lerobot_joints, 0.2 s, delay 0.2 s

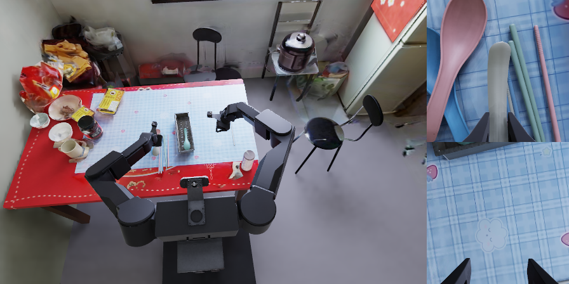R joints -83 29 101 -60 -75 46 42, 550 -122 155, 7 42 -91, 98 -17 0, 43. L joints 57 -40 -77 80 75 29 -51, 547 243 53, 38 -8 -92, -18 -98 1, 14. Camera -181 -47 1259, 50 -3 -87, -8 -100 -1
{"right_j1.pos": -83.0, "right_j2.pos": 28.5, "right_j3.pos": 101.3, "right_j4.pos": -60.0, "right_j5.pos": -75.2, "right_j6.pos": 46.2, "right_j7.pos": 41.9, "right_grip.pos": 43, "left_j1.pos": 56.6, "left_j2.pos": -39.8, "left_j3.pos": -77.2, "left_j4.pos": 80.1, "left_j5.pos": 74.9, "left_j6.pos": 29.2, "left_j7.pos": -51.5, "left_grip.pos": 14}

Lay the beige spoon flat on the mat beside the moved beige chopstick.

{"right_j1.pos": -83.0, "right_j2.pos": 28.5, "right_j3.pos": 101.3, "right_j4.pos": -60.0, "right_j5.pos": -75.2, "right_j6.pos": 46.2, "right_j7.pos": 41.9, "right_grip.pos": 45, "left_j1.pos": 58.7, "left_j2.pos": -42.3, "left_j3.pos": -76.4, "left_j4.pos": 82.2, "left_j5.pos": 75.0, "left_j6.pos": 29.7, "left_j7.pos": -51.9, "left_grip.pos": 9}
